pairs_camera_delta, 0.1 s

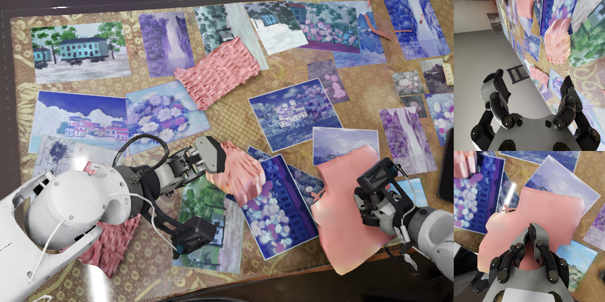R 264 94 892, -51 -26 82, 78 -54 32, 0. L -43 27 734, 66 -20 73, -59 46 66, 103. Camera 853, 18 -30 -94

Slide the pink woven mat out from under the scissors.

R: position x=+6 y=+27 z=-4 rotation rx=-0.7 ry=+0.2 rz=-0.6 | L: position x=+0 y=+0 z=+0 grip=+1
